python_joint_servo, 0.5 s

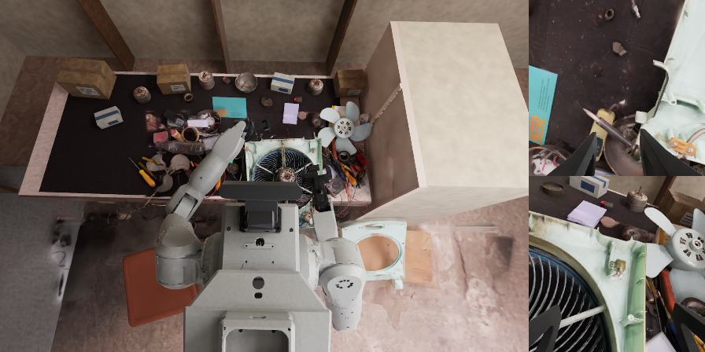R joints 32 -14 1 127 4 -26 -1, 445 -247 136, 94 2 -35, 12 -95 28, 89. L joints 26 20 -35 -99 -67 53 90, 606 67 148, 35 -8 -93, -90 -30 -31, 33. Camera -5 -7 1304, 32 0 -95, 2 -100 1
right.servo_j([0.550, -0.245, 0.012, 2.208, 0.077, -0.447, -0.012])
right.gripper.move(0.089)
left.servo_j([0.461, 0.351, -0.616, -1.734, -1.161, 0.933, 1.563])
left.gripper.move(0.033)

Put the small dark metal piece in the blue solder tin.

right.servo_j([0.547, -0.246, 0.010, 2.211, 0.075, -0.452, -0.009])
left.servo_j([0.489, -0.040, -0.334, -1.307, -1.449, 0.949, 1.642])
left.gripper.move(0.037)
